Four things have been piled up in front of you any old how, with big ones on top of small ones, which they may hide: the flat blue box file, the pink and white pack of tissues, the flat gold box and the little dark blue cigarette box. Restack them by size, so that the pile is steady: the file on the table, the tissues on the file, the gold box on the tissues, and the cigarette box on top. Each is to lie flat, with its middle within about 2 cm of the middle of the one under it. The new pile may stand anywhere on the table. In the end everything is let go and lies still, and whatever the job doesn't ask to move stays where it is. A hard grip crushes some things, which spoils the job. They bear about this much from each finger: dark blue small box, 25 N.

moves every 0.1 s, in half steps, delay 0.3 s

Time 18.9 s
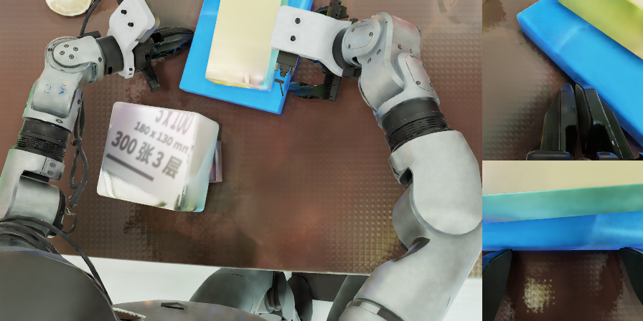C571 R461682302432570521528499596082e503634249 L426683313570563534548494412003e389641252

R514500491500498498500 L498494500500506502500
R522502493498500496500 L488496507500502504500
R522490495500498498493 L492476510
R518478497500494500493 L496458510502504504500
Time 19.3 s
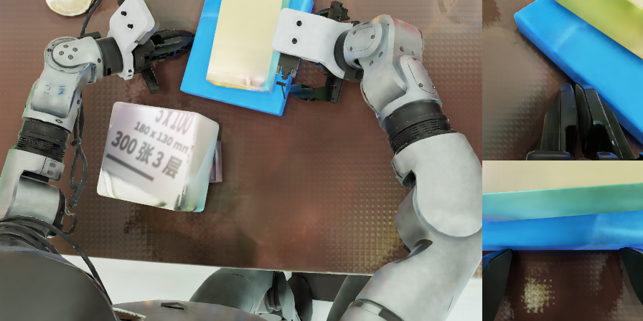C571 R462682301432570521528498596082e504634248 L426683312572562531546492411003e389640252

R502462506500490500500 L522446503502506504500
R487448515500488500500 L548440498500506504500
R487460515500492500500 L548454496
R492480504 L534468496
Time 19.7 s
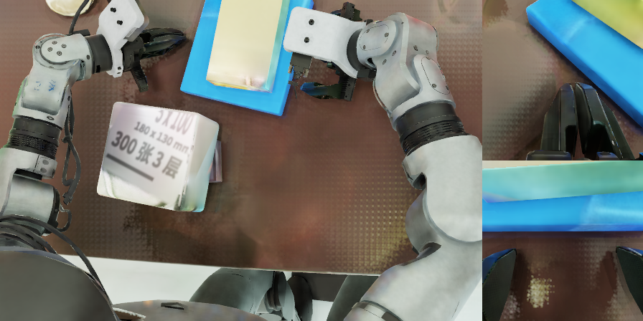C571 R465680300433572519526499597076e505632248 L423680312569565531546493412003e388639253

R494492502 L522480499
R494490502 L520482501
R494490504 L518482501
R494490502 L518482501
